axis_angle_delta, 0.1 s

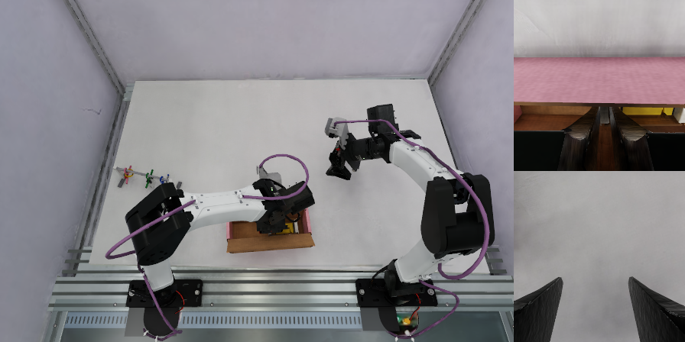R 344 -161 100, 26 74 -62, 94 -34 0, 65. L 172 22 40, 37 5 -93, 8 -100 -3, 8. Camera -167 21 946, 50 4 -87, 0 -100 -4

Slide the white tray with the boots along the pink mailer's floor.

right position: 0.0 0.0 0.0; gripper: 6.6
left position: -0.1 0.0 -0.7; rotation: -0.47 0.89 0.02 0.3; gripper: 0.0
